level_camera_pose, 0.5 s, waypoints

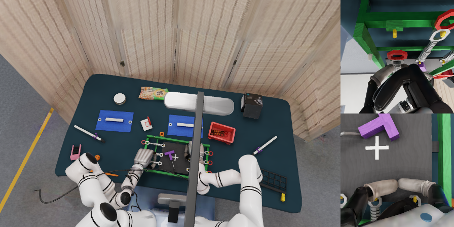R 108 1148 348, -39 92 -3, 17 10 98, 0, tips 15 98 106, 5 108 145, -8 77 94, -25 82 78, -43 75 77. L -62 1124 291, 69 72 -10, 17 -2 99, 12, tips 16 97 111, 44 110 139, 34 76 79, 51 74 70, 61 80 51. Camera 1205, 2 89 46, 100 -2 0
R527787337461592497517510598000t500500500i500500500m500500500r500500500l500500500 L485781323569572490517498599012t500500500i500500500m500500500r500500500l500500500

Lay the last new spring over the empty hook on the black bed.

R527787337461592496516511598000t500500501i500499500 L485783322569571488517499598000
